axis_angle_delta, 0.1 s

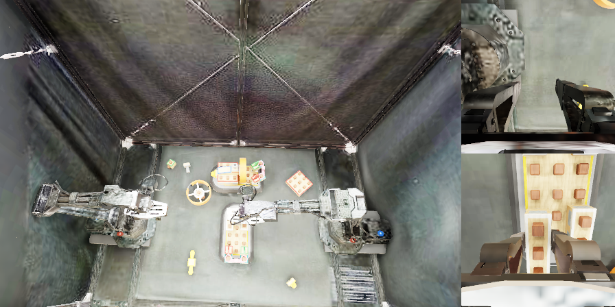R 9 -30 109, -1 3 -100, 2 100 3, 31. L -2 334 199, -1 0 -100, 0 -100 0, 44. Camera -219 19 1228, 44 2 -90, 3 -100 0

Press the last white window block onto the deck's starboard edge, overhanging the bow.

right position: 0.0 -0.1 -0.5; rotation: -0.99 0.06 0.14 0.4; gripper: 0.0
left position: 0.0 0.0 0.0; rotation: -0.52 0.04 -0.86 0.1; gripper: 4.5
